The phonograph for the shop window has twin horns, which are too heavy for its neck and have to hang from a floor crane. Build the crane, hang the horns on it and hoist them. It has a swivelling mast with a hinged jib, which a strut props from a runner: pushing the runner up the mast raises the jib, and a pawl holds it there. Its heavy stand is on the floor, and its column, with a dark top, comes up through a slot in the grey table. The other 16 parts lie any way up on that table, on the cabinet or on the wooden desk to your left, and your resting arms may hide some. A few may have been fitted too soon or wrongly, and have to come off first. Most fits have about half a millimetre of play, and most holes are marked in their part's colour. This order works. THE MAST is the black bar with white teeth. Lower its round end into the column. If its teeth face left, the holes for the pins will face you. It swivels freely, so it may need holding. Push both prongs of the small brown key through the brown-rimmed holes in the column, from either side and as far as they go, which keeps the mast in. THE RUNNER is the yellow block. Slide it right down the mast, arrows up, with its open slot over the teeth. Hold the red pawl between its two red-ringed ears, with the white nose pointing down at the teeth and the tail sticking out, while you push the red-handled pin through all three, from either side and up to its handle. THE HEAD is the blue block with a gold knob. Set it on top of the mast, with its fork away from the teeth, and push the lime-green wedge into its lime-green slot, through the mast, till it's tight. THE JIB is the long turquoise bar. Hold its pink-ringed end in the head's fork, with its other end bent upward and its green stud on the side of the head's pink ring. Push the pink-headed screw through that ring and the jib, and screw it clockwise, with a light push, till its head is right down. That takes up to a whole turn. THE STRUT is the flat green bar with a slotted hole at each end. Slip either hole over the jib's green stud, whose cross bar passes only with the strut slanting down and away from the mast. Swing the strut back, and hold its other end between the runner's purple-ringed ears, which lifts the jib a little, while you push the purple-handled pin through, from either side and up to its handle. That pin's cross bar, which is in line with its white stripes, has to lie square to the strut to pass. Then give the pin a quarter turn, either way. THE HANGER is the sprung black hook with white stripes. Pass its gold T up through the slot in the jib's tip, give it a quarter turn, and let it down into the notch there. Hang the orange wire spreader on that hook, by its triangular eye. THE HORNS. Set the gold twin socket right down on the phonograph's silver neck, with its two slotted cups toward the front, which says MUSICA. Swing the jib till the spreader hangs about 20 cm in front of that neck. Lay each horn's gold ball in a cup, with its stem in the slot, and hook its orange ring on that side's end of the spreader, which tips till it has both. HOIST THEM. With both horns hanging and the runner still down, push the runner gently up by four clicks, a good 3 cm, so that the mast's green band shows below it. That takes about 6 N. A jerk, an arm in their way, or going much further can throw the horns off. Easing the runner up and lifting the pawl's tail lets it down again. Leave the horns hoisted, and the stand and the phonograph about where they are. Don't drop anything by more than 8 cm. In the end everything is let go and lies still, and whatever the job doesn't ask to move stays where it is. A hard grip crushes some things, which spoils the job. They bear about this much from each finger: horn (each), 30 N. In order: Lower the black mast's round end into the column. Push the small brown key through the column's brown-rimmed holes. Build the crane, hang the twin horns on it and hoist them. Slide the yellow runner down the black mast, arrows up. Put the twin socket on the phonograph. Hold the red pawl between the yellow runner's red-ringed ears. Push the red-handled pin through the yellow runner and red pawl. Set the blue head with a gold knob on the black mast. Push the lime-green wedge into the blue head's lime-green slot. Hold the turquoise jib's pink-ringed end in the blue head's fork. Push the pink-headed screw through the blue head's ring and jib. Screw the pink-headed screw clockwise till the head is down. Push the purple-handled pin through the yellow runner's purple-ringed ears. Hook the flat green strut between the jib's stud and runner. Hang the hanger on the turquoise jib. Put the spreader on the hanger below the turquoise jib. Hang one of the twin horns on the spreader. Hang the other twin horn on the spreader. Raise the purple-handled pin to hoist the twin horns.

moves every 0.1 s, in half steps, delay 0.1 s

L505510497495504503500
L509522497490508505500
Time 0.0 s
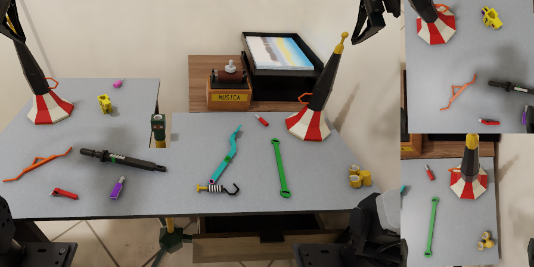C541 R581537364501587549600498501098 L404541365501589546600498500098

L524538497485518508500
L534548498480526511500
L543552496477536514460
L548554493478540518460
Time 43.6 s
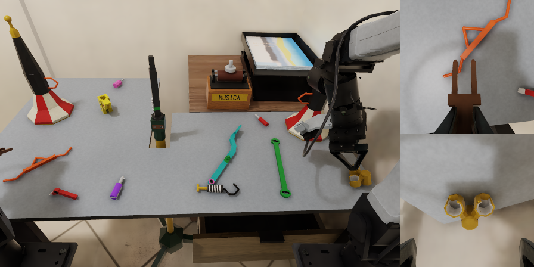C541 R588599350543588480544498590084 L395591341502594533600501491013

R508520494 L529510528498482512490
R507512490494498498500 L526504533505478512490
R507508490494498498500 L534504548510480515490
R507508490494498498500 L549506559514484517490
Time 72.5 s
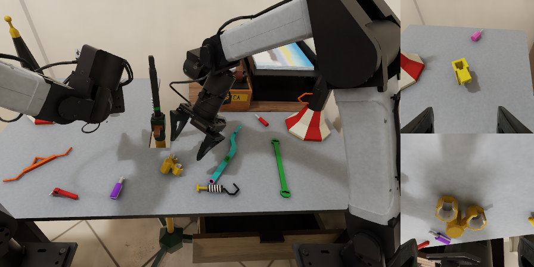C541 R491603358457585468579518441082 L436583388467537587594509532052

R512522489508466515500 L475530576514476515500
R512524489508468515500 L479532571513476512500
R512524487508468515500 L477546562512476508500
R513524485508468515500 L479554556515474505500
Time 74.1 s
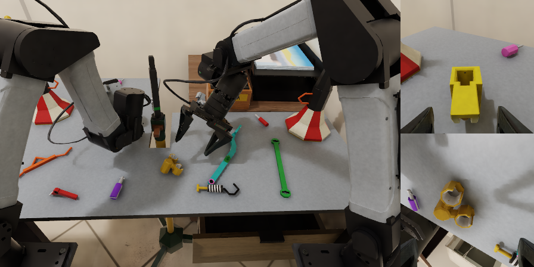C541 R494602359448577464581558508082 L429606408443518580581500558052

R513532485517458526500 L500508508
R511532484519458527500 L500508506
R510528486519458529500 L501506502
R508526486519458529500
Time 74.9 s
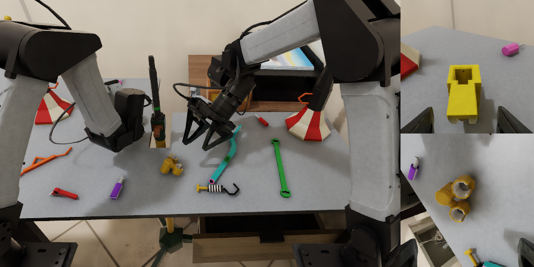C541 R496602360442572462552569550082 L429607408443518580581500558052

R508528486522462530500
R506526485522462530500
R506526485522462530500
R508524486524462530500
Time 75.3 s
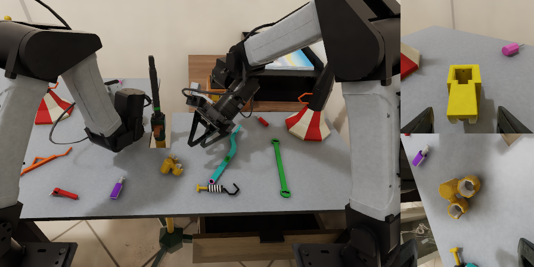C541 R497602361438568462529565570082 L429607408443518580581500558052

R509526484524464530500
R509526484524464530500
R506524485524464530500
R506522487526466531500
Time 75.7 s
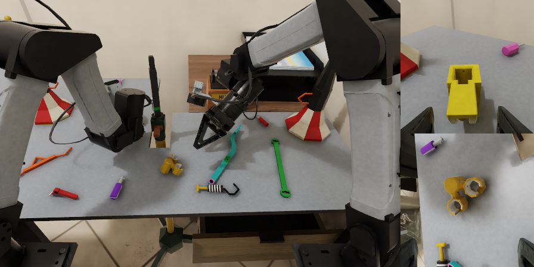C541 R498602361435566462509557582082 L429607408443518580581500558052

R506524485526466531500
R506524485526466531500
R506522485528466531500
R506524485528468531500
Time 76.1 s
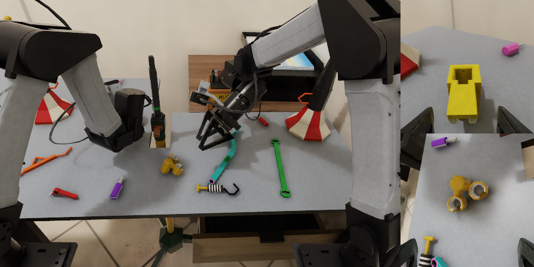C541 R499601362431562462488541590082 L429607408443518580581500558052

R506524485528470531500
R505524485528470531500
R503522484528470531500
R501524482528470531500
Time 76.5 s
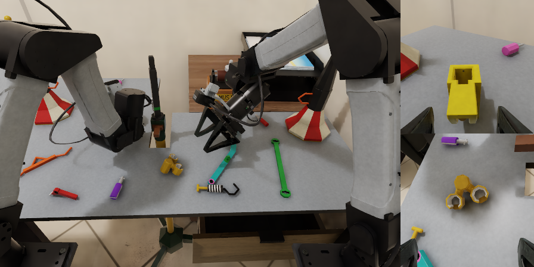C541 R500601362428558463469521593082 L429607408443518580581500558052

R497526480528472531500
R490532472517478522500
R483534466505486512500
R480536463494492505500
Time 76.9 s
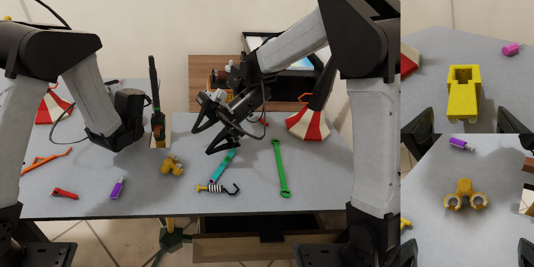C541 R499602363425555464458501591082 L429607408443518580581500558052

R480534461489494501500
R484530464485496500500
R485530473485500500500
R485530479488502498500
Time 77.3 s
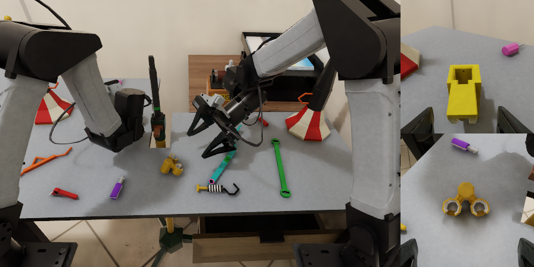C541 R496603361424555464455497589082 L429607408443518580581500558052

R485530479488502498500
R483530478488502498500
R488528478486502498500
R495528474482502497500
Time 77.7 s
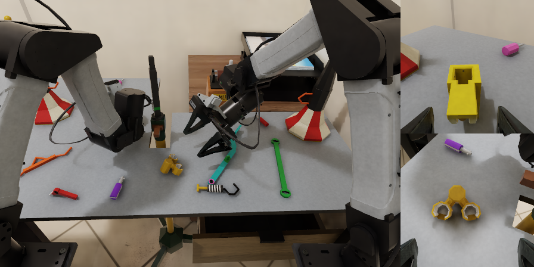C541 R494603363423555466456494590082 L429607408443518580581500558052

R498528472483500495500
R500528473484500497500
R498528472484500497500
R498528472484500497500
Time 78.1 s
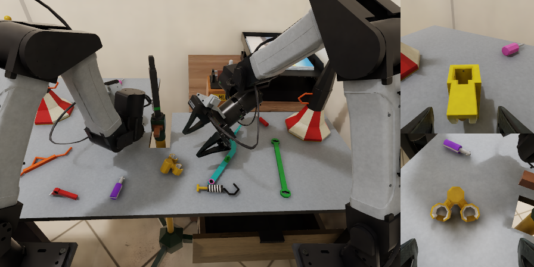C541 R494604362423554466457496590082 L429607408443518580581500558052

R498522479487500496500
R500512487492500498500
R499504496
hold
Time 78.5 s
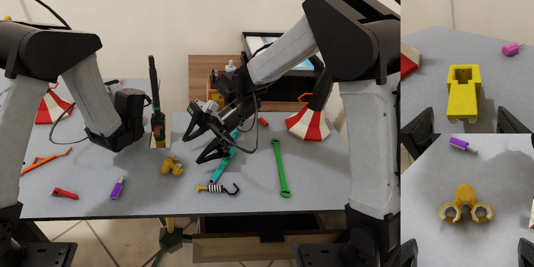C541 R494606359424554463457501590082 L429607408443518580581500558052

hold
hold
R497506497 L500502506498504499500
R491508495 L500504513498506499500
R479520487501500498500 L493506523496506499500
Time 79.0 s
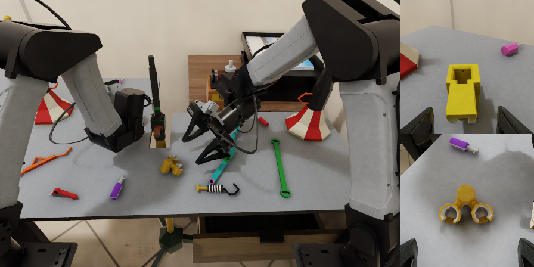C541 R492607359424553463456500590082 L429607409444518581582499557052

R469528485501500496500 L482506532496504499500
R466532480498502493500 L476506532
R472532481497504491500 L479510527495504503500
R481528488497504491500 L484510520494504505500
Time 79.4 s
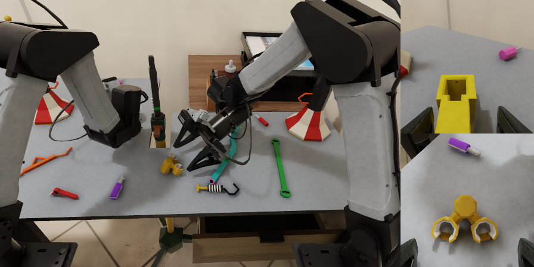C541 R487611356424553463455498589082 L426608414445519581582498557052

R485524494497506491500 L487508517494504505500
R490520497498504491500 L489502516
R492518498500504492500 L490502514
R492516498502504494500 L490502514
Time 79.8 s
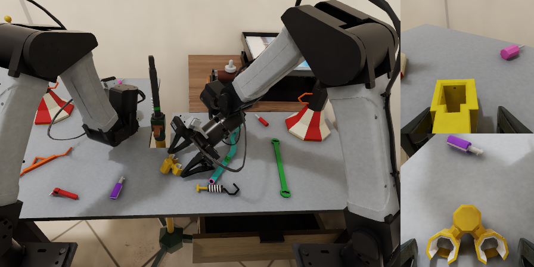C541 R484613354424554463456500590082 L425609416446520582583499555052

R492516498502504494500 L488504513
R496514499500502494500 L489502509
R498506499499502496500 L487500502499496502500
R498498501498500499500 L484498497501492502500
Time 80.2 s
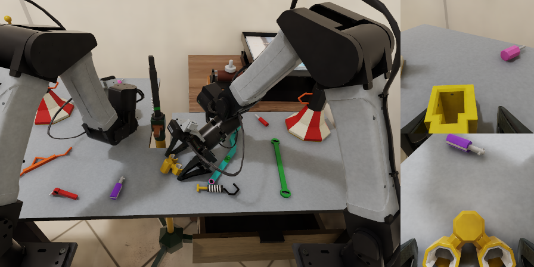C541 R483615353425554463456501590082 L425609417446520582583499555052

R498496501500500500460 L486498498501492502460
R498496501500500500460 L487498496499492502460
R498496501500500500460 L487498496499494502468
R499496504500500500460 L487498496499494502472
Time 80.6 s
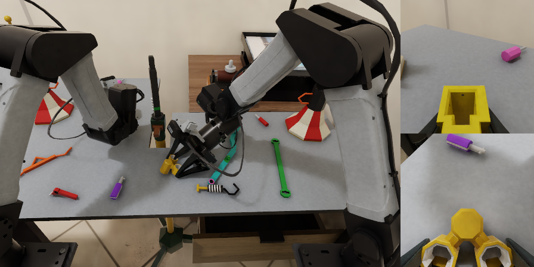C541 R482615353425554463456501590060 L424609417446519582583499556029

R499496504500500500460 L487498496499494502472
R499496504500500500460 L487498496499494502472
R496496505 L488498497499494502490
R496496505 L490498497
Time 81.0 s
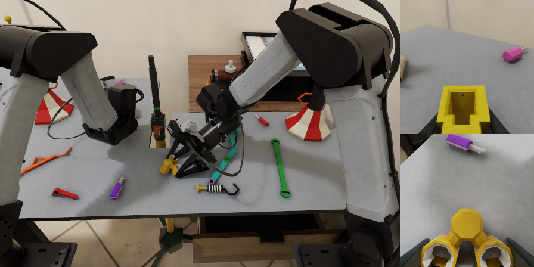C541 R482615353425554463456501590060 L423609417444519581582499557029

R496496505 L494498498
R496496505 L496498499
R496496505
R499496504
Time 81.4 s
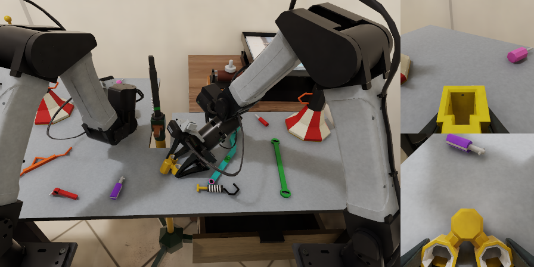C541 R482615353424554463456501590060 L423609417443519580581500558029

hold
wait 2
R496484505503500503490 L500486500
R496470507505500504490 L500474500502500499490
R492450512507500506490 L499464498
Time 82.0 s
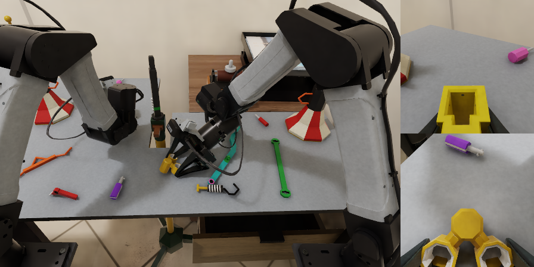C541 R482614354425554463456501590060 L423609417443520580581501558029

R489432517510500507490 L497454495502500499490
R500412544511514499490 L497422489498514499490
R513400569508526488490 L499398483496528499490
R524412582506538479490 L512388487497544497490
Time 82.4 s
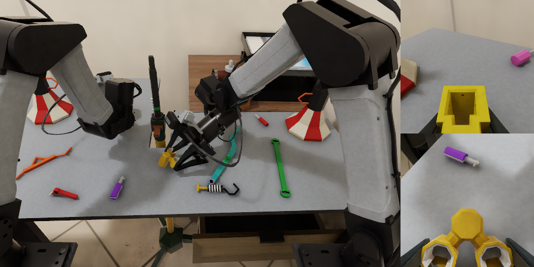C541 R482606356425556464459504591060 L420601414445523580583504556029

R531430593506544475490 L533394493495554494490
R539452585501546469490 L551416490492562498490
R542462582500548466490 L560424487492566498490
R545464580500550466490 L565432478494566498490
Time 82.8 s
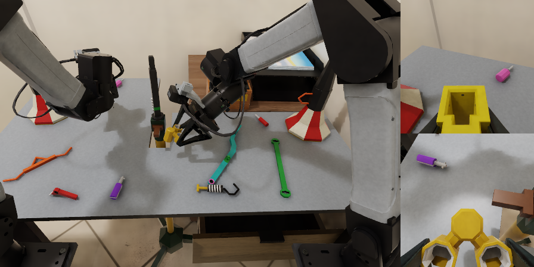C541 R486599368428566477479511597060 L422586412464527589593503537029

R549460581501552469490 L567432470497566497490
R549454581502552471490 L570430469501566498490
R549450579504552474490 L572424469504564499490
R539454564506540481490 L561442477506552500490
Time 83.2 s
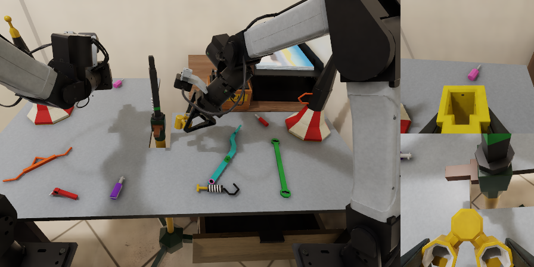C541 R492597378436576489504517598060 L429574408489529595599502511029

R541450564508542481490 L564448469506552500490
R544444569506546479490 L566454459502556501490
R549436581506552479490 L572448448504562501490
R551434588508556479490 L577440446506564500490
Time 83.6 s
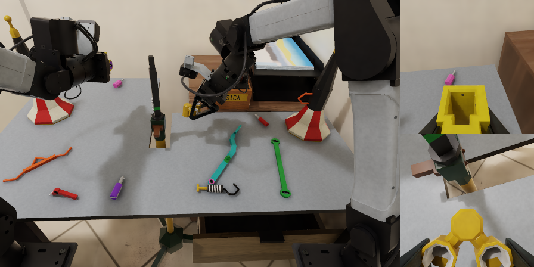C541 R497590388444583502527517595060 L437566403514529595599501485029

R556442586506558479490 L581444445506566502490
R556450584504558478490 L583446445506568502490
R556458584504560480490 L583442452508568500490
R556466584504562480490 L586432457509568497490
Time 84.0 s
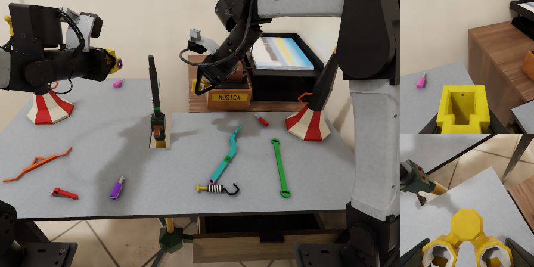C541 R502580398452586515549512586060 L444563396536533587593500462029

R558468580501562482490 L586420457512568495490
R558464580503562482490 L584414456514568494490
R558462580506564485490 L580404455517568492490
R558462578508564488490 L578402456517568492490
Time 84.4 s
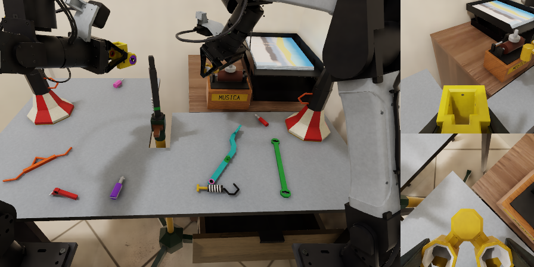C541 R507573409465589528573508568060 L455554391562532572577498436029

R559464574508564488490 L576406456517568491490
R562464571509564490490 L573414457515568490490
R560468566511564491490 L570426454512568489490
R560468559513564491490 L567428451512568489490
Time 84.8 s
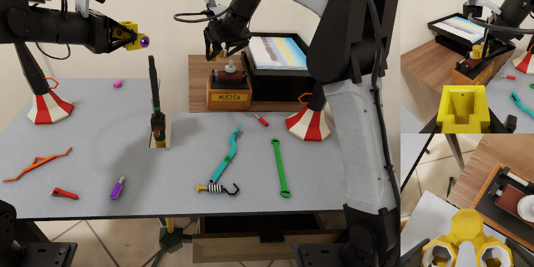C541 R512568417474589537587505548060 L463543388578527556559497419029

R560480551511564491490 L565448449514566488490
R561492547511562491490 L565470450515564486490
R562490544514562494490 L550510457508548488490
R561486539518560497490 L534530464502534492490
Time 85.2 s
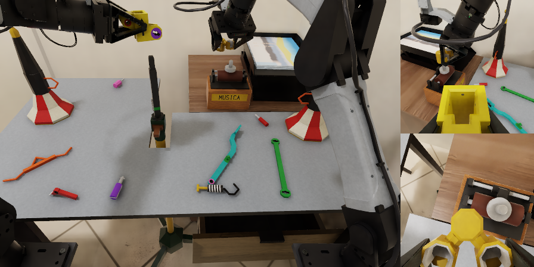C541 R517566423486588545597502524060 L470539385591520537538498408029

R553482532518548497490 L523530465497524495490
R547500516510534495490 L521528471499520496490
R539502510510522495490 L521516479506516495490
R534492504508516494490 L519512479505516497490
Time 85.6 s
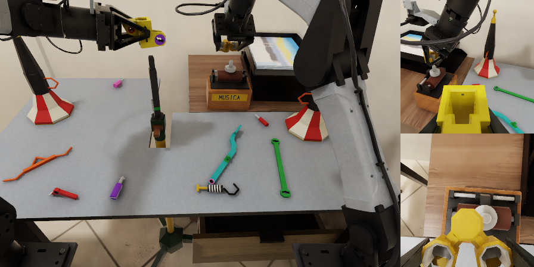C541 R519570427494587549600502509060 L471542384592518534534499406029

R533482501508512494490 L519514479501514498490
R532474503512510495490 L517512478501514498490
R530480503510510495490 L517512478499514498490
R530482503508510494490 L517510478499514498490
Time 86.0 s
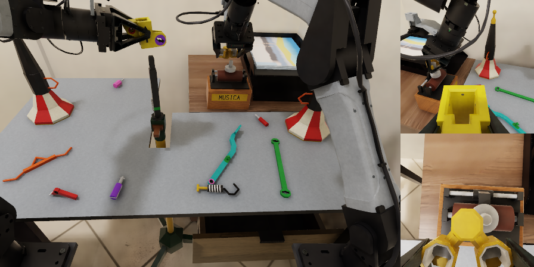C541 R519574426495588548600502508060 L471542384592518534534500406029

R530480505510510495490 L517510478501514498490
R529482507510508495490 L516508482501512498490
R530484505508508494490 L510506486501508498490
R530474505510508495490 L506502493
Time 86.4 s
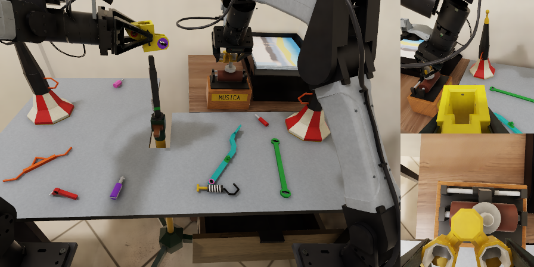C541 R519577426495588547600501508060 L473543382594517528529499404029

R530470505510508495490
R530468505510508495490
R530464505512508495490
R530464505512508495490
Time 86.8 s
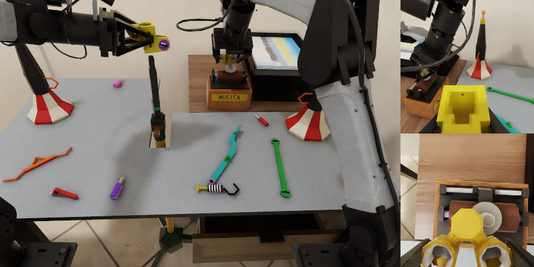C541 R519577427495588547600501507060 L473543381595517528528499404029

R530464505510508495490
R526464504510508495490
R525472506508508494490
R520486504506506495490
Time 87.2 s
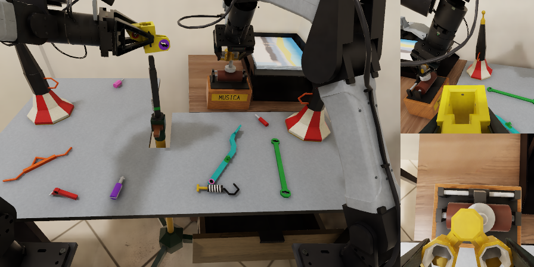C541 R522573427498586551600499505060 L473543381595517528528499404029

hold
R490510497
R488510498
R488508498
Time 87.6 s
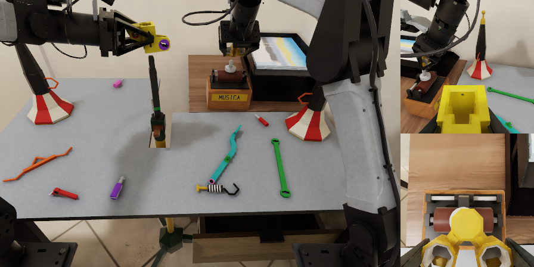C541 R524572427500585552600498503060 L473543381595517528528499404029

R490508499
R492508500
R494508500
R494508500
R494508500
R494508498
R496508499
R496508499
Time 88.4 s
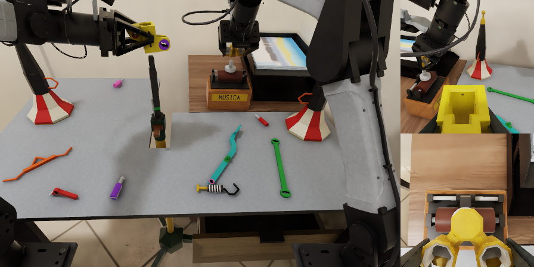C541 R524572428499585552600499503060 L473543381595517528528499404029

R498508499
R498508499
R498510499
R498512499
R496516499
R494516498498498501490
R493514496
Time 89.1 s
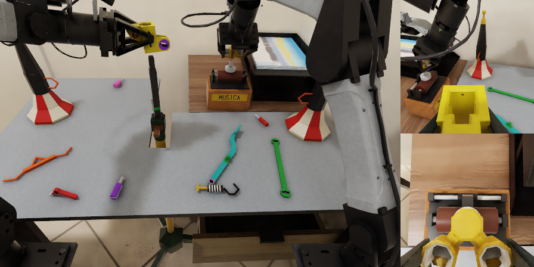C541 R523574427499586551600499504060 L473543382595517528529499404029

R499506498
R504500499
R504494501
R504494501
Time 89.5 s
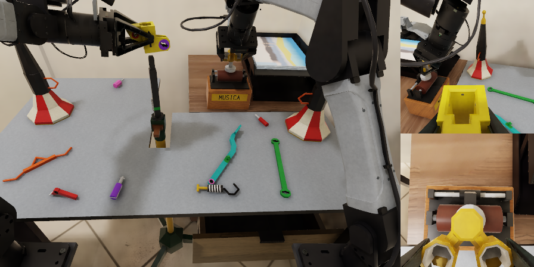C541 R523575427499586551600499504060 L473543382595517528529499404029

R504494501
R504494501
R504494501
R504494501
R502496501
R502494501
R502494501
R500494500
R500496500
R500496500
R500496500
R502500501
R504506499
R506510500501500498490
R506514500
R506518500
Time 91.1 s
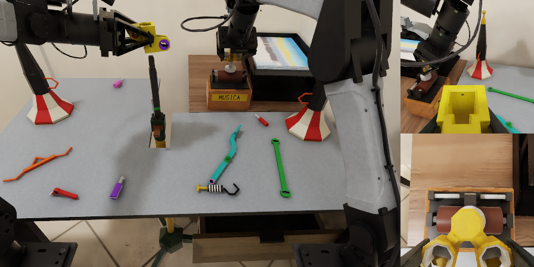C541 R523576427498585552600500504060 L473543382595517528529499404029

R504514499
R501512498
R501510498
R501510498
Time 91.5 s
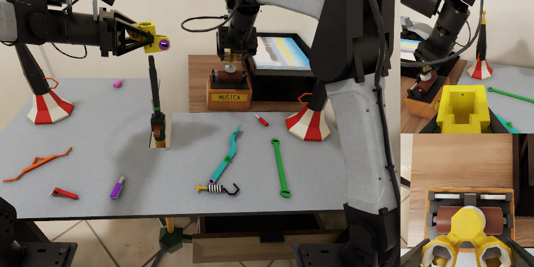C541 R523576427498585552600500504060 L473543382595517528529499404029

R502510499
R502510499
R501510498
R501510498
R502510499
R502510501
R502510501
R499508502
R499508502
R499506504
